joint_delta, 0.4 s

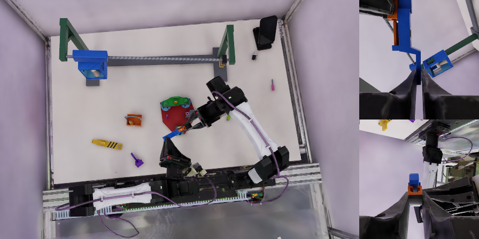R joints 25 97 92 -79 -43 90, 229 -42 253, -23 65 -72, -90 -42 -9, 18. L joints -89 79 58 -31 -72 68, 176 39 268, 95 -17 -26, -14 52 -84, 6. Camera 40 21 1391, 19 -3 -98, -10 -99 1

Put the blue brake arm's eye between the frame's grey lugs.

R513499513501502520482 L500500500500500500494
